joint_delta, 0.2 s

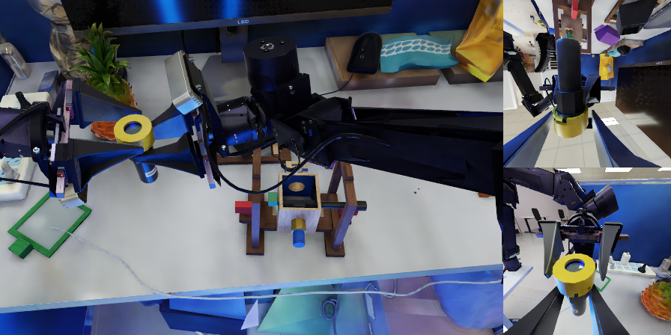R joints 23 115 82 20 -67 -15, 410 39 234, -1 100 -10, 100 1 1, 31. L joints -14 112 100 -41 72 -125, 409 46 264, -3 -97 -23, 100 -4 0, 55. Camera 71 -12 607, 59 -15 -80, -25 -97 0

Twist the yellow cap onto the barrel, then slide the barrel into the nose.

R499500499497506503469 L517504518443503547501
